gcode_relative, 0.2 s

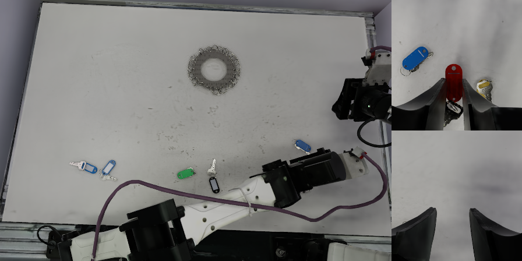R 391 -382 113, 56 4 -83, 8 -100 0, 41. L 224 -298 69, 24 -71 -66, -95 -32 0, 21. Camera 158 17 767, 22 0 -97, 4 -100 1

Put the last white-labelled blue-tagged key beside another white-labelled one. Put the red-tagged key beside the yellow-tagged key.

T1 G91 G1 X0.0 Y0.0 Z0.0 A0.0 B0.0 C0.0 S42.4
T2 G91 G1 X2.0 Y-7.8 Z-10.0 A-0.1 B0.1 C0.0 S0.0
